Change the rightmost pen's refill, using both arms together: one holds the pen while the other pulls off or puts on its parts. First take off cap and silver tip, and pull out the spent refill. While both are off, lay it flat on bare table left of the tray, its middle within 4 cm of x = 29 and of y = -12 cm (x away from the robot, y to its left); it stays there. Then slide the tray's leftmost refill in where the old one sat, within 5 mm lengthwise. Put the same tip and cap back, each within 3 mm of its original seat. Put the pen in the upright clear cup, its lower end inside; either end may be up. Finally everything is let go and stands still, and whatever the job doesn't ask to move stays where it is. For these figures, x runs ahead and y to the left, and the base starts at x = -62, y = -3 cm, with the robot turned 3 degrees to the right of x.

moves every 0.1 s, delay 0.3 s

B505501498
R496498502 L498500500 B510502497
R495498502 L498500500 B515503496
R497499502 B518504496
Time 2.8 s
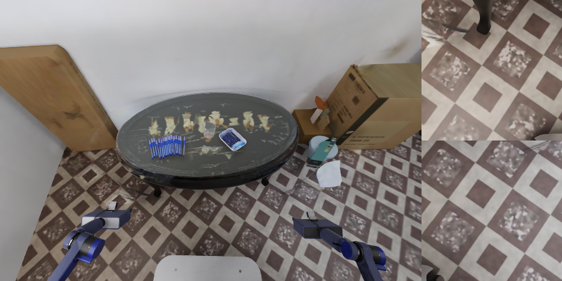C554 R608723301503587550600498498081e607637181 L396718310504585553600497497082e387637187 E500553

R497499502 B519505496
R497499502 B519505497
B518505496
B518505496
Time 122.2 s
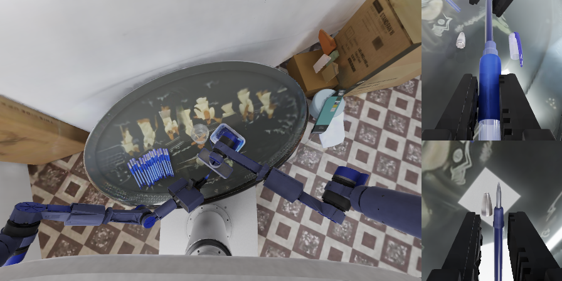C578 R505720266500600499580499440012e583627232 L494719250572545554570451448010e377628222 E500576

R502500502
R502500503
R502500503
R502500502
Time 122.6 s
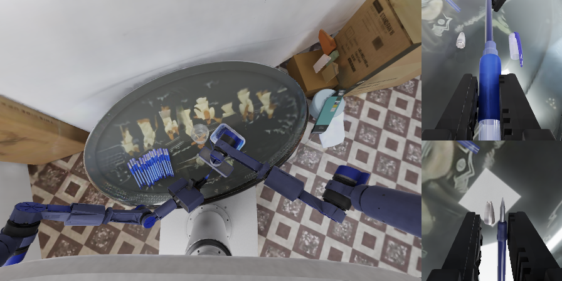C578 R506720267500600499580499440012e583626233 L494719250572545554570451448010e377628222 E500576

R502501502
R501501502
R501500502
R502500502
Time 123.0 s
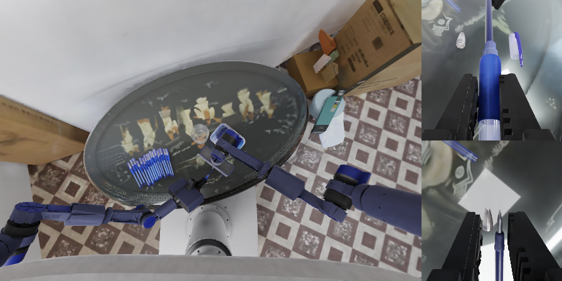C578 R507720268500600499580499440012e584626233 L494719250572545554570451448010e377628222 E500576

R502500502
R501501502
R501501502
R501500502
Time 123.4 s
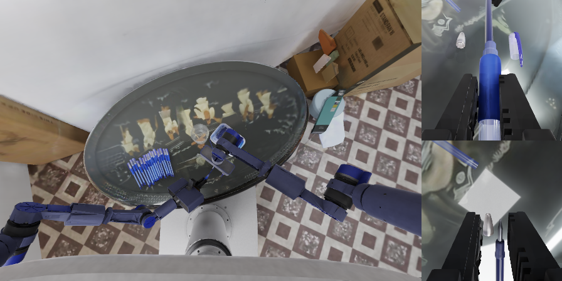C578 R508720269500600499580499440012e584626233 L494719250572545554570451448010e377628222 E500576

hold
R501500501500500500488
R501500500500500500488
hold
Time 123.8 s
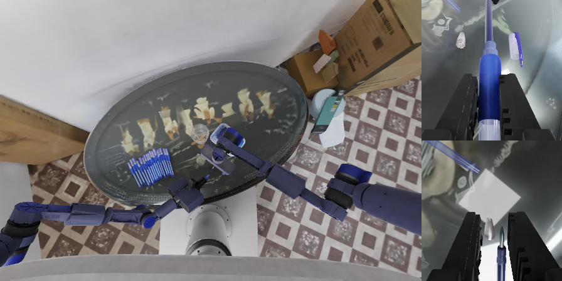C578 R508720269500600499580499440012e584626234 L494719250572545554570451448010e377628222 E500576

hold
hold
hold
hold
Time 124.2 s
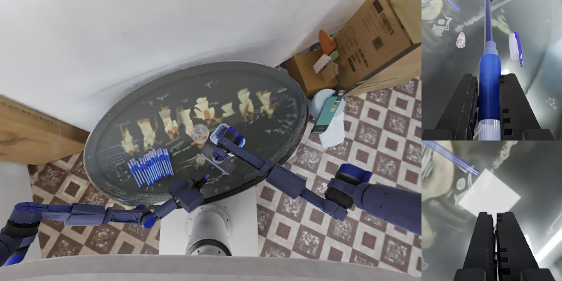C578 R508721270500600499580499440001e584626234 L494719250572545554570451448010e377628222 E500576

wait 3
R496499495
R493498491
R492498491
R493499492
R494499493
R494499493
R494499492
R495499494
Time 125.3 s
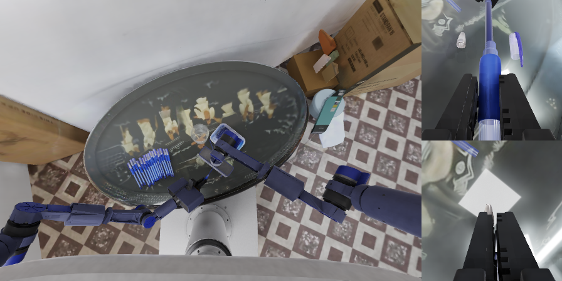C578 R506720266500600499580499440001e583626232 L494719250571545554570451448010e377628222 E500576

R496499495
R496499495
R496499494
R497499495
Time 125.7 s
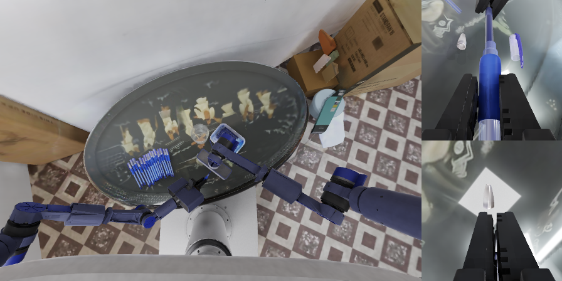C578 R504720264500600499580499439001e582627231 L494719250571545554570451448010e377628222 E500576

R497500496
R497500496
R497500496
R498500497
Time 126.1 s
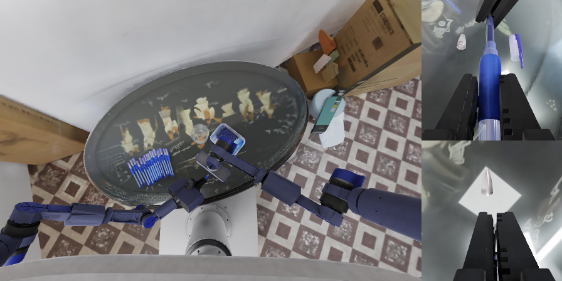C578 R503720262500600499579499439001e581627230 L494719250571545554570451448010e377628222 E500576

R498500497
R498500497
R498500498
R498500498
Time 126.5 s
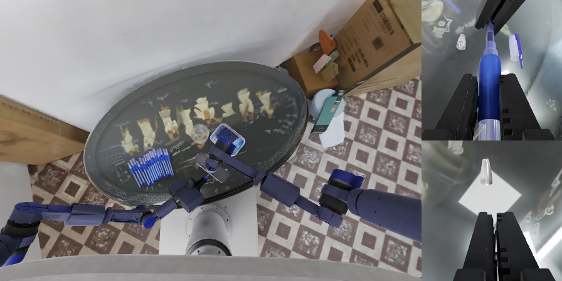C578 R502720261500600499579499439001e580627230 L494719250571545554570451448010e377628222 E500576

R498500498
R498500498
R499500499
R499500498
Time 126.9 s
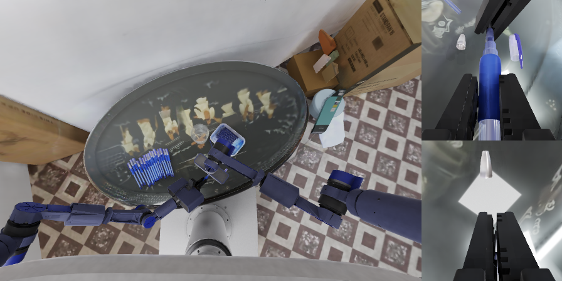C578 R501720260500600499579499439001e580627229 L494719250571545554570451448010e377628222 E500576

R498500498
R498500498
R498499498
R498499498
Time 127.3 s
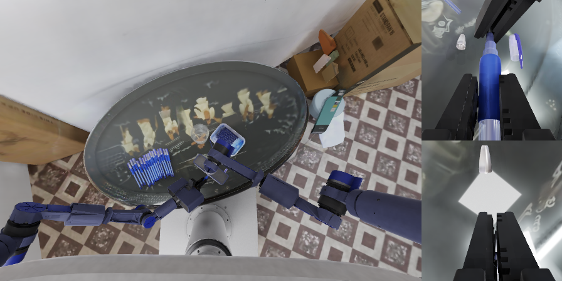C578 R500720259500600499579499439001e580627229 L494719250571545554570451448010e377628222 E500576

R498500498
hold
R499500500500500500520
R500500500500500500520
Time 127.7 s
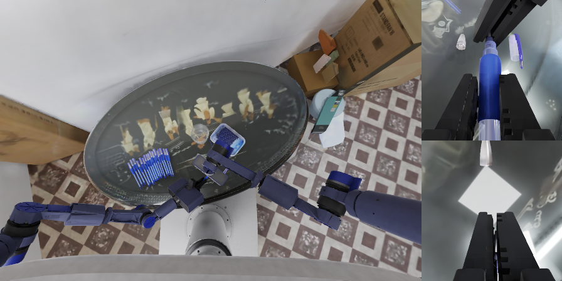C578 R500720258500600499580499440001e579627228 L494719250571545554570451448010e377628222 E500576

R500500500500500500512
hold
hold
hold
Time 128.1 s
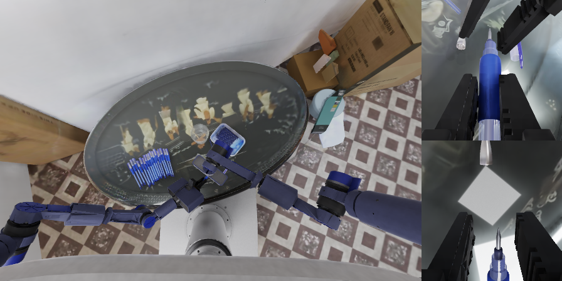C578 R500720258500600499580499440019e579627229 L494719250571545554570451448010e377628222 E500576

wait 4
R503500504
R507500509
R508501510
R508501509
R507501509
R505501507
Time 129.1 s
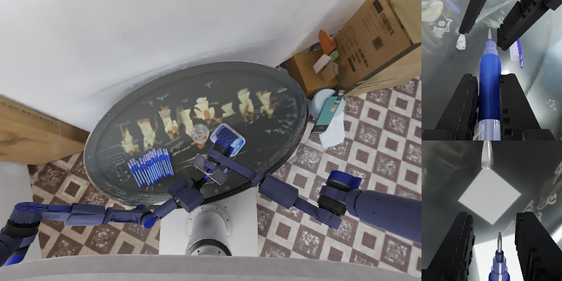C578 R501720260500600499580499440019e580627229 L494719250571545554570451448010e377628222 E500576

R503502505
R501503504
R499504504
R498504504
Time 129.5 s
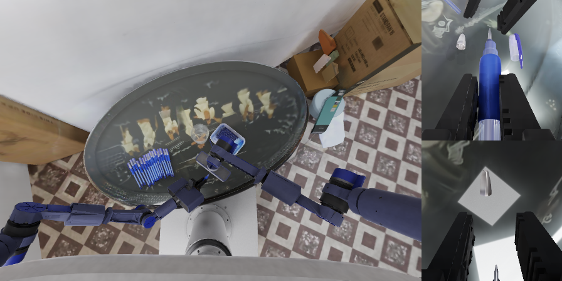C578 R503720263500600499580499440019e581627231 L494719250571545554570451448010e377628222 E500576

R498505503
R499505502
R500505501
R500504501
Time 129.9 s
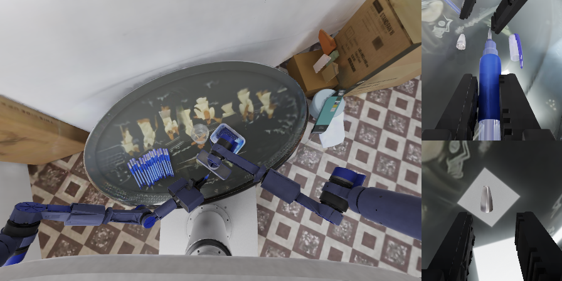C578 R504723264501600499580499440019e581626231 L494719250571545554570451448010e377628222 E500576

R500504501
R500504501501501500500
R499503501
R499502501
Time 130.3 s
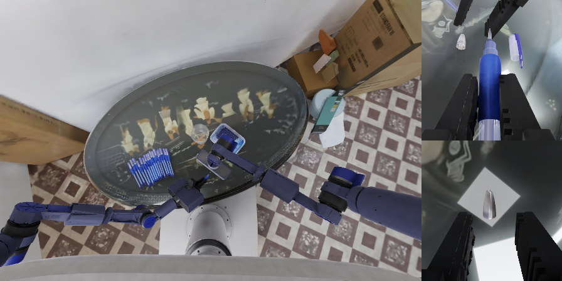C578 R504724264501600499580499440019e580626232 L494719250571545554570451448010e377628222 E500576

R500502501
R500503500
R500503501
R500502501
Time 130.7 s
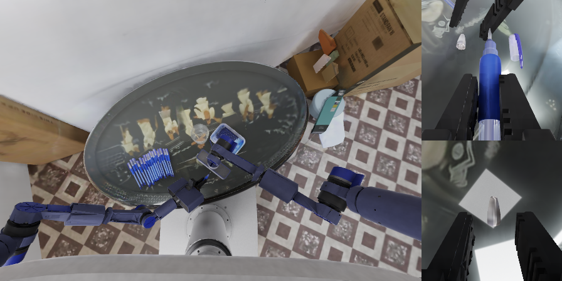C578 R504726265501600500579499439019e579626232 L494719250571545554570451448010e377628222 E500576

R500502501
R499502500
R500502500
R500502501
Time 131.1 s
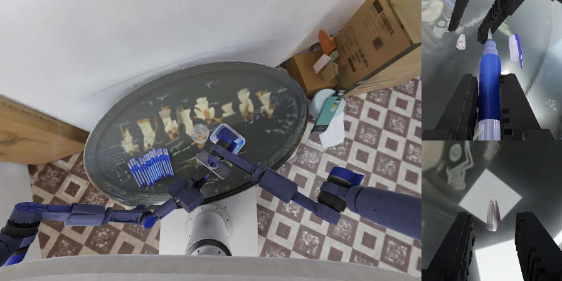C578 R504727265501600499579499439019e579626232 L494719250571545554570451448010e377628222 E500576

R500502501
R500502501
R500502500
hold
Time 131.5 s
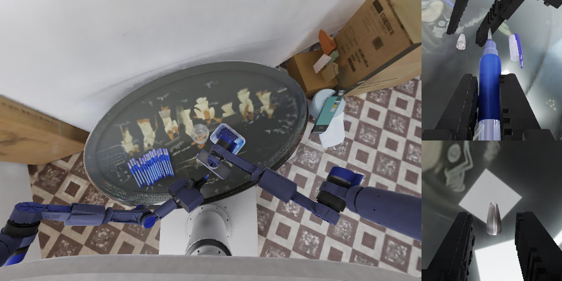C578 R504728265501600499579499439019e578626232 L494719250571545554570451448010e377628222 E500576

hold
hold
hold
R500501500
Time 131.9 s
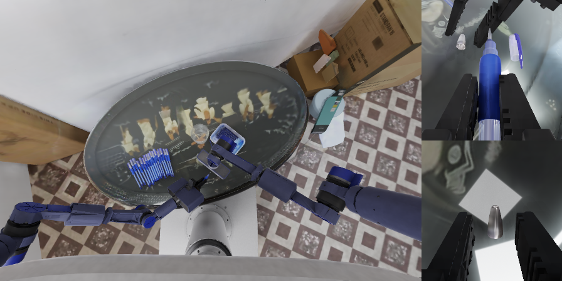C578 R504728265501600499579499439019e578626232 L494719250571545554570451448010e377628222 E500576

R500502501
R500503501
R500503500
R501502500
R500502500500499500500
R500502500
R500502500
